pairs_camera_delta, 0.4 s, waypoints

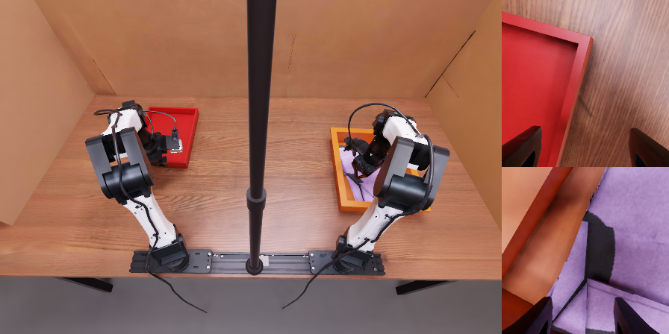R 385 20 889, 0 56 83, 82 -47 32, 39. L -312 -31 920, 17 41 90, 20 87 -44, 55. Camera 845, 0 -55 -84

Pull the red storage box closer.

R: position x=+1 y=-5 z=+1 rotation rx=+0.3 ry=-0.2 rz=-1.2 grip=-1 | L: position x=-14 y=-10 z=+13 rotation rx=-4.9 ry=-1.6 rz=+11.3 grip=-1
